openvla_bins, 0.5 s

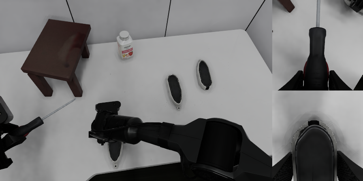R -73 153 688, 0 32 95, 100 -7 2, 50. L -306 112 513, 26 15 95, 64 72 -28, 32. Camera 693, 0 -52 -86

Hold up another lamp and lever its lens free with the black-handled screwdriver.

128 128 129 128 127 128 162 128 128 128 128 128 128 46
